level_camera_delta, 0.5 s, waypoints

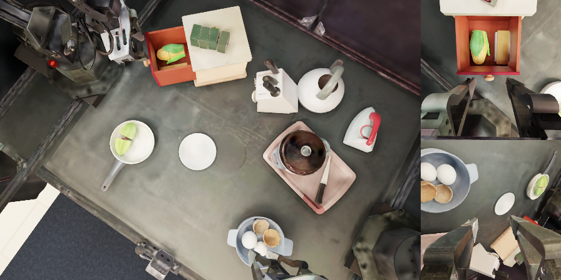R 97 540 -132, -48 82 31, -81 -55 20, 41. L -162 590 323, 20 98 3, 21 -1 -98, 46. Camera 726, 0 99 17, 100 0 0

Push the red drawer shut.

R500500500500500500501 L480529501501499505501
